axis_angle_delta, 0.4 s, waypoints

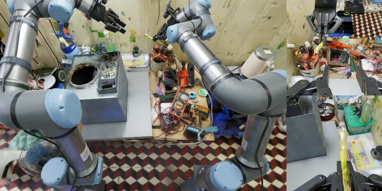R 684 -70 391, 6 71 -70, 99 -13 -5, 10. L 611 93 507, 6 -77 -64, -100 -8 0, 45. Camera -108 -33 999, 55 3 -84, 3 -100 -1

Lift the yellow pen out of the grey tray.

right position: -6.3 8.8 6.6; rotation: 0.36 -0.17 0.92 13.5; gripper: 0.0
left position: 0.0 0.0 0.0; rotation: -0.33 -0.52 0.79 0.2; gripper: 4.5
